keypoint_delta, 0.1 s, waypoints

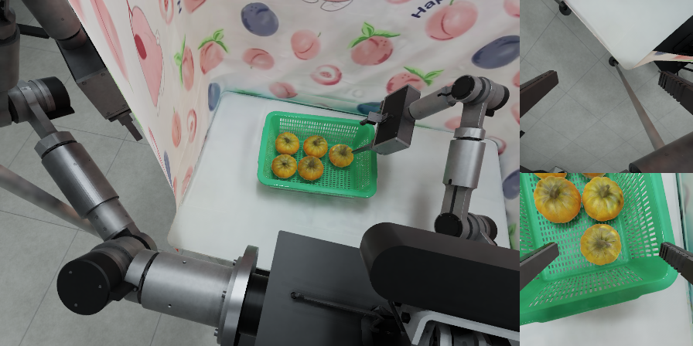R 288 733 476, -37 90 23, 34 -10 94, 92. L -253 469 349, 4 100 0, 54 -2 -84, 92. Camera 890, 0 90 44, 100 0 0

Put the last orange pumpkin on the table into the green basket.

R570499513490500544563504502 L500500500499500500499500500
